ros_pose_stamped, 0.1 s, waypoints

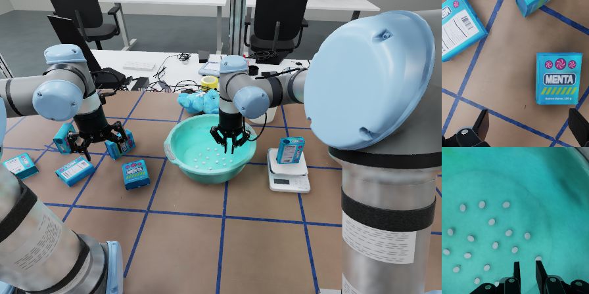R 529 -8 85, 0 0 -100, -12 -99 0, 21. L 407 368 142, 0 0 -100, 45 -89 0, 87. Camera -111 -18 674, 74 5 -67, 7 -100 1
right_pose: {position: {x: 0.5290, y: -0.0084, z: 0.0854}, orientation: {x: 0.998, y: -0.061, z: 0.001, w: 0.001}}
right_gripper: {position: 0.0215}
left_pose: {position: {x: 0.4074, y: 0.3677, z: 0.1418}, orientation: {x: -0.973, y: -0.231, z: 0.001, w: 0.000}}
left_gripper: {position: 0.0874}

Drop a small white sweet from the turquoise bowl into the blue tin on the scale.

right_pose: {position: {x: 0.5278, y: 0.0076, z: 0.0414}, orientation: {x: 0.997, y: -0.080, z: 0.000, w: 0.002}}
right_gripper: {position: 0.0210}
left_pose: {position: {x: 0.4074, y: 0.3675, z: 0.1417}, orientation: {x: -0.973, y: -0.231, z: 0.000, w: 0.000}}
